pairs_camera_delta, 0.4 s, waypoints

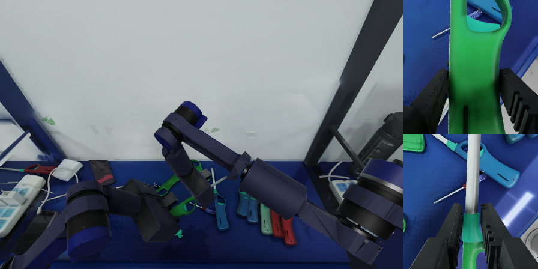R -8 181 597, 22 61 76, 61 53 -59, 13. L -85 228 546, 38 46 80, 60 53 -59, 35. Base. Camera 693, -1 -74 -67

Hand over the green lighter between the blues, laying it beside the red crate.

R: position x=-1 y=+0 z=+0 rotation rx=-0.1 ry=-0.1 rz=+0.7 grip=+25 | L: rotation rx=-0.6 ry=+0.1 rz=-0.5 grip=-35 | base forward=+0 left=+0 turn_left=+0.0
